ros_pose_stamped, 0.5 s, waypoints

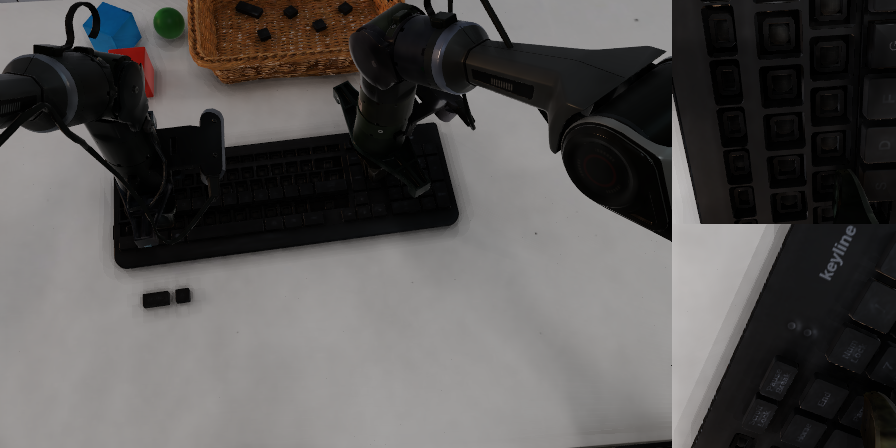R 393 -67 34, 1 0 -100, -89 -45 -1, 3. L 367 197 36, -2 1 -100, -100 -4 2, 30. Camera 7 26 684, 44 -5 -90, -11 -99 0
right_pose: {position: {x: 0.3934, y: -0.0669, z: 0.0340}, orientation: {x: -0.852, y: 0.523, z: -0.003, w: 0.003}}
right_gripper: {position: 0.0032}
left_pose: {position: {x: 0.3674, y: 0.1971, z: 0.0358}, orientation: {x: 0.721, y: -0.693, z: -0.012, w: 0.004}}
left_gripper: {position: 0.0304}

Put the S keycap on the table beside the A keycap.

right_pose: {position: {x: 0.3944, y: -0.0680, z: 0.0052}, orientation: {x: -0.853, y: 0.523, z: -0.003, w: 0.007}}
right_gripper: {position: 0.0035}
left_pose: {position: {x: 0.3691, y: 0.1965, z: 0.0367}, orientation: {x: 0.722, y: -0.691, z: -0.009, w: 0.005}}
left_gripper: {position: 0.0000}
